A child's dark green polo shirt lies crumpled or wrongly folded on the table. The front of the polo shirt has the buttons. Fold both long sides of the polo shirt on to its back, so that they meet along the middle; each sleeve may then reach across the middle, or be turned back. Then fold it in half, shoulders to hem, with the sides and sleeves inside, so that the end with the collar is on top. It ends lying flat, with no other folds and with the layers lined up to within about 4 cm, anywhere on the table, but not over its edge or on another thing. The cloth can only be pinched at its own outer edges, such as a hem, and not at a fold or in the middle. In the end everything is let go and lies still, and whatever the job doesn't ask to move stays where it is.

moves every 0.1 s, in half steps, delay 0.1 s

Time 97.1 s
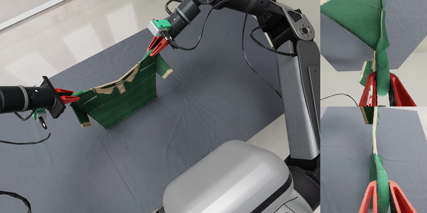C570 R494632342431557456441491581011 L442631304542582540441492580012

hold
R504508493 L506508492500502500490
R511516488 L510516485
R516522484500498500490 L512522482
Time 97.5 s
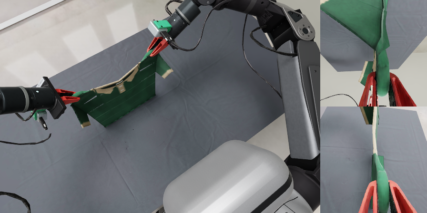C570 R495634340431557456441491581011 L443633303542582540441491581012

R516522484 L511522481500502500490
R516522484500498500490 L512522479
R516522484 L512522479
R516524484 L513522480
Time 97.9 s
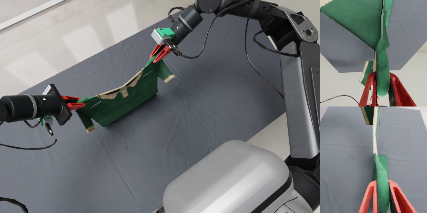C570 R497637338431557456441491580011 L445636300543582539442491581012

R512520486501498498490 L511518483500502500490
R515520486 L510518482
R514520483 L510520482
R515524481 L513522480499502502490
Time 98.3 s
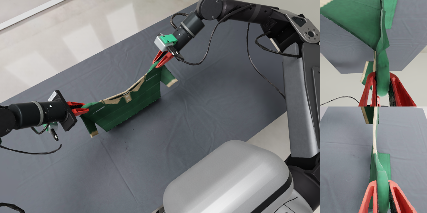C570 R500641334432558455440490579011 L448640297543581539442491581012

R516524484498498499490 L513522480
R516524484 L513522480
R514524483 L511522481500502500490
R515524481 L512522479
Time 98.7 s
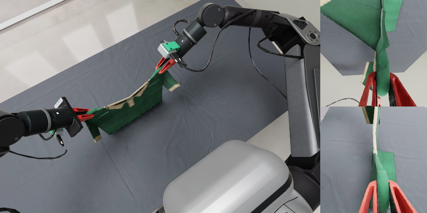C570 R502645331432558455439491579011 L450645293542582538444491582012

R513520485500498500490 L511518483
R513520485 L511518483500502500490
R514520483 L511520483
R515522481 L511522481500502500490
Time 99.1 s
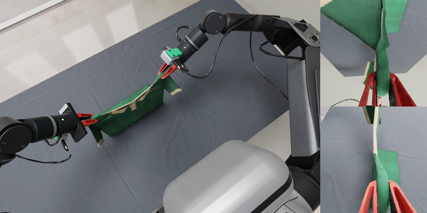C570 R504649328433558454439491578011 L452648290543582538444491582012

R517524482500498500490 L512522479
R515524481 L511522481500502500490
R515524481 L512522482
R515524481501498498490 L512522482
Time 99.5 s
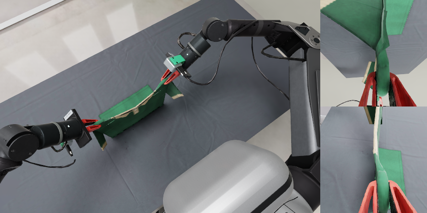C570 R507653324433558454438490578011 L455652287543582538445490583012

R513520485 L511520483499502502490
R511518483 L510520482
R512520482 L512520482500504500490
R516524480 L512522482
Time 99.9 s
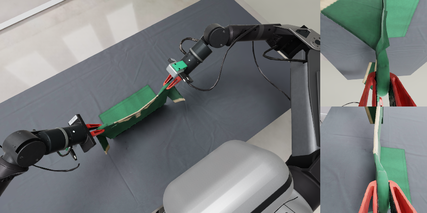C570 R509656322433559454437490577011 L456656284543582538446490583012

R516524480498498499490 L512522482
R515524481 L512522482
R515524481 L512522482500502500490
R516524480 L511522481
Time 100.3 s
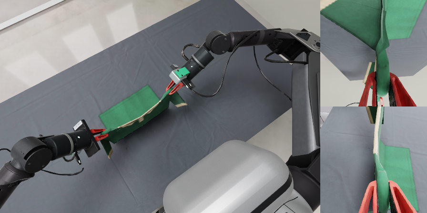C570 R511661318434559453437490577011 L459660281543582537447490584012

R514520483 L511518483499504502490
R512520482 L508518484
R512520482 L511520483
R515522478 L511522481500502500490
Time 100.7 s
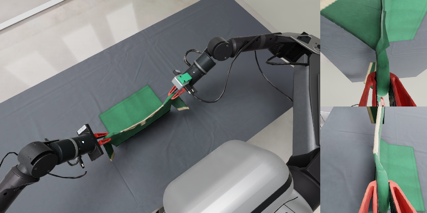C570 R513664315434559453437490577011 L461663278543583537448489585012

R515522478 L511522481502504501490
R513524477 L510522482
R513524477499500497490 L510522482500504500490
R515524478 L511522481
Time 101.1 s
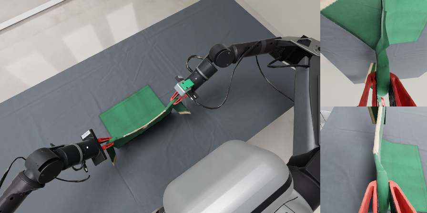C570 R516669310434559453437491577011 L463668274543582536450489586012

R512518482 L508518484502504501490
R512518482 L508518484
R512520479 L508520484501504503490
R511522476 L510522482
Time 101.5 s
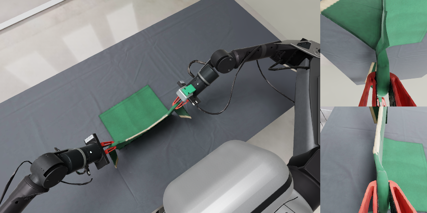C570 R518672307434559453437491577011 L464672271543583536452487587012

R511524476501502498490 L510520482
R513522477 L508520481500504500490
R514522476 L508522481
R514522476 L508522481502504501490
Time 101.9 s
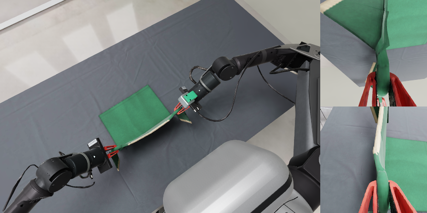C570 R520676304434560455438490578011 L465675269543583536453487587012

R512520479 L508518484
R512520479 L508518484502504501490
R510520478 L508520484
R512522475499500497490 L509522480
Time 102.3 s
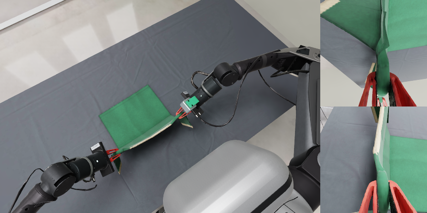C570 R522679300434560455438490578011 L467679266543583536455485588012

R512522475 L509520480499504502490
R512522475 L508520481
R512522475 L508520481502504501490
R512522475 L508522481
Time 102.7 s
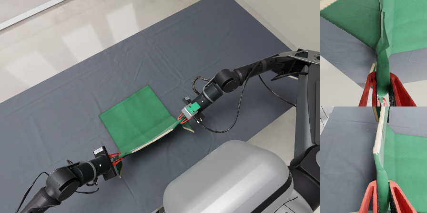C570 R524684295434561455438490578011 L468683262543583536457484589012

R510520478498500499490 L507518483500504500490
R510520478 L507518483
R511520476498502499490 L507520483501504503490
R511522473 L508522481
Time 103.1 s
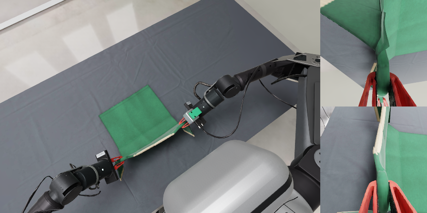C570 R525687292434561456439491579011 L469686259543583535459483589012

R511522473 L509520480500504500490
R511522473498500496490 L509520480500504500490
R512522472 L508522481
R512522472 L508522481502506501490
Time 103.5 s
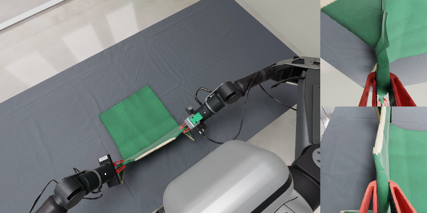C570 R527691288434561457440492580011 L470690256543583535460483590012

R511520476 L507518483
R510520475 L505518482
R510520475499500497490 L506518480499504502490
R510522471 L507520478
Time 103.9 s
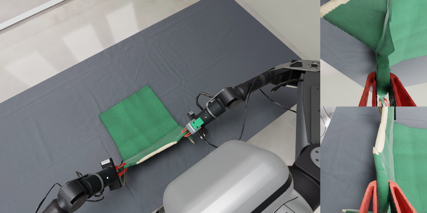C570 R528694284434561457440492580011 L471693253544583535462482591012

R508522470499500497490 L506520480500504500490
R510524471 L507522478500506500490
R510522468497500498490 L505522479
R510522468 L506520480501504503490
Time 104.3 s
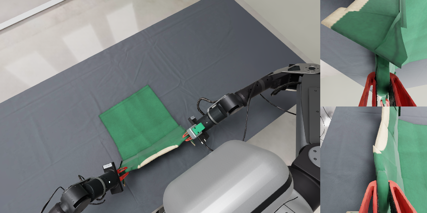C570 R530698281434562458442492581011 L472697250544583533465482592012

R509520472 L505518482
R507520471 L506518480500504500490
R507522471 L505520479
R507522468498500496490 L503522478499504502490
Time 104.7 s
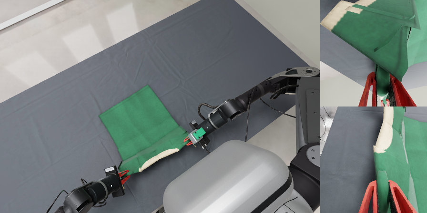C570 R531701276434562458442493581011 L473701247544583533466481592012

R507522468 L503520478
R505520467 L505520479500504500490
R506522466 L505520479500506500490
R508522467499500497490 L503522478
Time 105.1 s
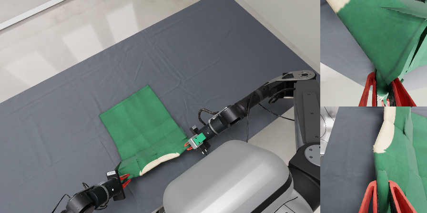C570 R532705272434563458443494582011 L474704243544584532469481593012

R507518471 L502518482501502503490
R504516469 L502518482501504503490
R504518469497500498490 L502518482
R504520466 L501520481500504500490
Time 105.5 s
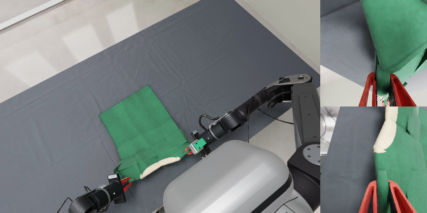C570 R533709267434563459444495582011 L475708239544584532471480594012

R504520466498500496490 L499520480502504501490
R504520466 L499520480501504503490
R504518466 L497520479
R504520466497500498490 L499520480499504502490
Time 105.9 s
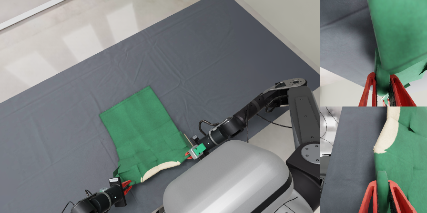C570 R534712263435564459444495583011 L475711236544584531474479594012

R503516471 L500518483499504502490
R501516469 L497518483502504501490
R500516468499502497490 L494518484503506502490
R497518464 L490520479501506503490
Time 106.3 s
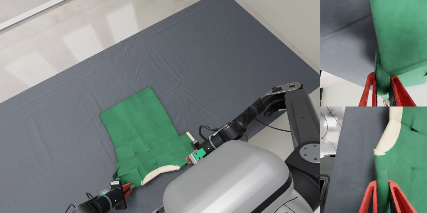C570 R534716258435565461446497584011 L475715233545584531477477595012

R497514462497500498490 L492518480501504503490
R497516462495500497490 L492518480501504503490
R497516464498500496490 L492518480502506504490
R496516463498502496490 L492518483
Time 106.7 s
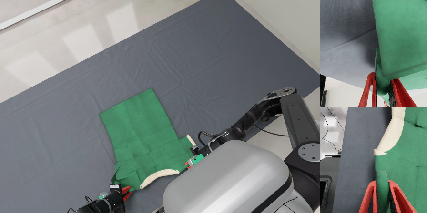C570 R534718253435565460446498584011 L473717230544584531481476595012

R497514469 L494516484502504501490
R498508477498500499525 L495510489502502501525
R500504490498500499526 L496506495500500500525
R499500494498498499519 L498502499500500500519
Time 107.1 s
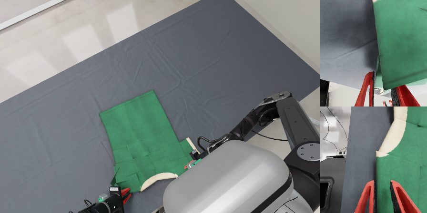C570 R533720249436566461447499585025 L472719228544584531483474595024

hold
hold
hold
hold
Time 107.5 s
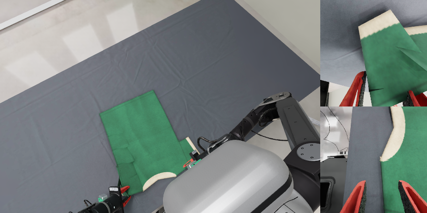C570 R533720249436566460447500585036 L472720228544584531483474595035

R512470508 L493472493
R525442517 L482442488
R519424518502502501505 L481422492
R509426518504502501505 L487420498
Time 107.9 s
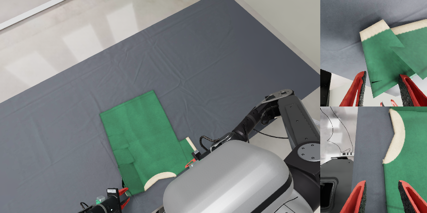C570 R536714249437565459447502585037 L471713226545584531483475595035

R500450510 L496450502
R497478508 L495480504
R499496504
hold
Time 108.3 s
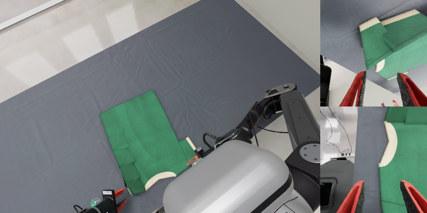C570 R536705250436565460446499584040 L470705226544584531483474595035

hold
hold
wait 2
R497512501503500495500
R494524498508500491500
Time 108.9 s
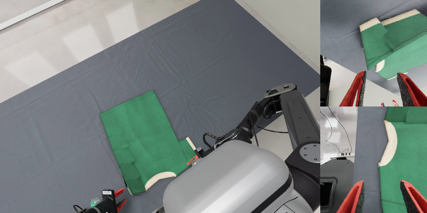C570 R536706251436566461447499585040 L470705226544584531483474595035

R488526492510498492500
R485526490509496494500
R488520489506498494500
R487518491506498494492
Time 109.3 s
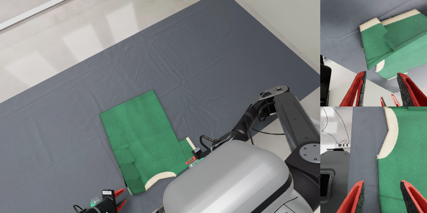C570 R535712251442574466446497584040 L470705226544584531483474595035

R487520491508498496492
R487520491508498496495
R490518491506498494500
R488516492505498496500
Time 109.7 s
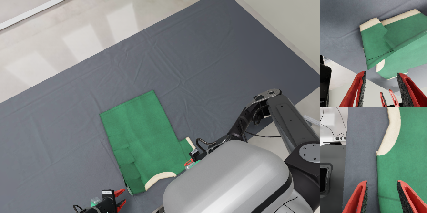C570 R534716251446578470446495584033 L470705226544584531483474595035

R488514492505498496500
R493512493
R491510492504498498500
R493512496505498496500
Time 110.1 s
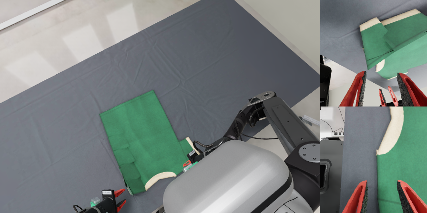C570 R533719250449581472445495584033 L470705226544584531483474595035

R490510493
R492508494503498499500
R493508496504498498500
R493508496
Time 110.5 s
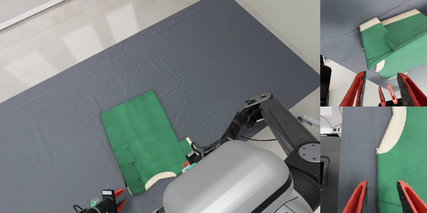C570 R532721250451583474445494583033 L470705226544584531483474595035

R493506496503498499500
R495506497
R493506496503500499500
R495506497
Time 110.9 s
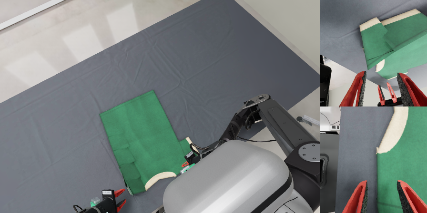C570 R532722250452584475444493583033 L470705226544584531483474595035

R493504496503500499500
R495504497
R493504496503498499500
R495506497
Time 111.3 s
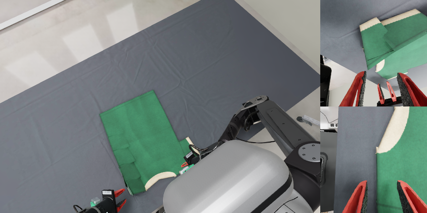C570 R532723250453585476444492583033 L470705226544584531483474595035

R495504497
R495504497501500498500
R495504497
R493504496
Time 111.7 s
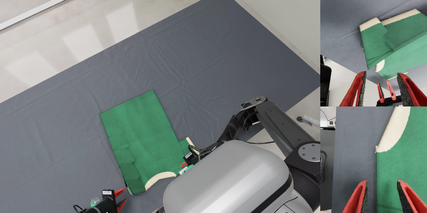C570 R531724250454586477444492582033 L470705226544584531483474595035

R495504497503498499500
R498504496
R496500495
R498500496
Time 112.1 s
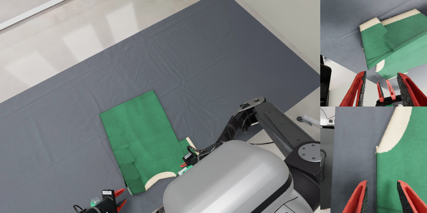C570 R531725250455586478443491582033 L470705226544584531483474595035

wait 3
R497502501
R497504501
R498504499
R501506498
R501506498
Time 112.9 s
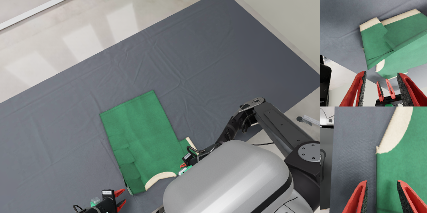C570 R531726249455587478443491582033 L470705226544584531483474595035

R500506500
R500506500
R500506500
R500506500
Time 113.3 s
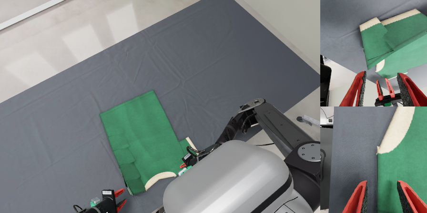C570 R531727249455586478443491582033 L470705226544584531483474595035

R500506500
R500506500
R502506501
R500504500
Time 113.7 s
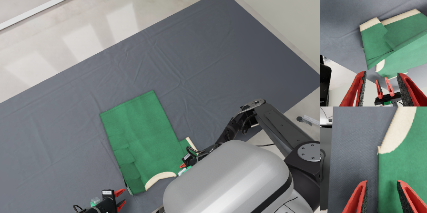C570 R531728249455586478443491582033 L470705226544584531483474595035

R500506500
R499506502
R502506501
R502506501
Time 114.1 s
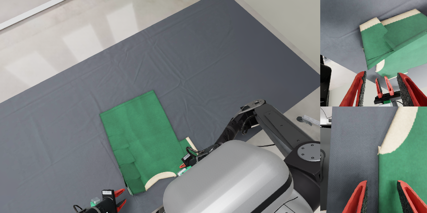C570 R530729249455586478443491582033 L470705226544584531483474595035

R502506501
R501506503
R501506503
R502506501
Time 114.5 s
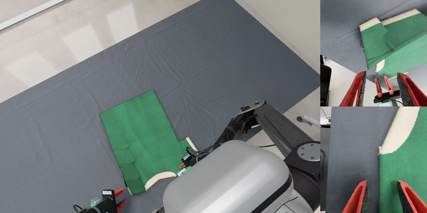C570 R530729249455586478443491582033 L470705226544584531483474595035

R503508502
R502508501
R502506504
R502506501
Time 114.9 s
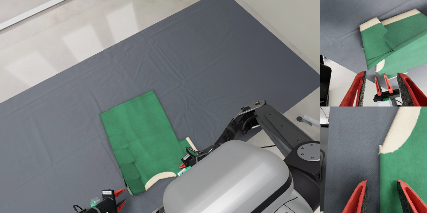C570 R530731249455586478443491582033 L470705226544584531483474595035

R502506501
R502508501
R501506503
R503508502
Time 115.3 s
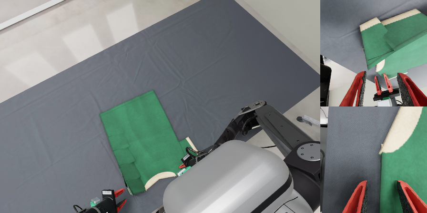C570 R530731249454586478443491582033 L470705226544584531483474595035

R503510502
R500500500
R500500500500500500500
hold
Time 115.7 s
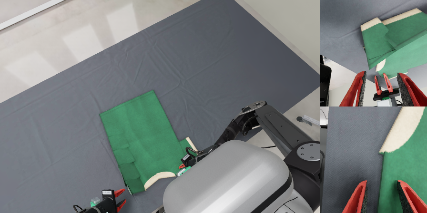C570 R530731248454586477443491582033 L470705226544584531483474595035

hold
R502496501
R502492501
R500492500500500500468
R499496502500500500468
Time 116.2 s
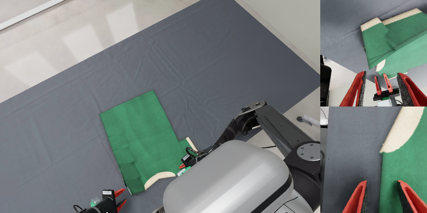C570 R530731248454586478443490582026 L470705226544584531483474595035

R500498500500500500482
R502500501500500500489
R502500501500500500489
R502498501500500500489
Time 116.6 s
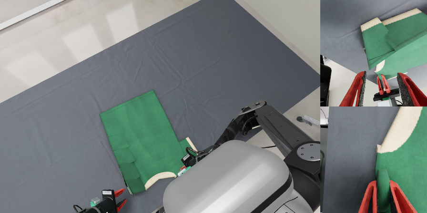C570 R530731248454586478443490581012 L470705226544584531483474595035

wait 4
R508496506498498499490
R517492514498496499490
R523492523501494498490
R525492527501494498490
R525492524
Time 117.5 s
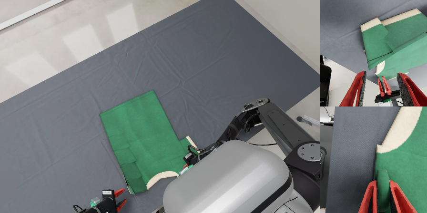C570 R534729251456586475439492579012 L470705226544584531483474595035

R522492525501496498490
R523496523501494498490
R523498523502492501490
R526502525500494500490
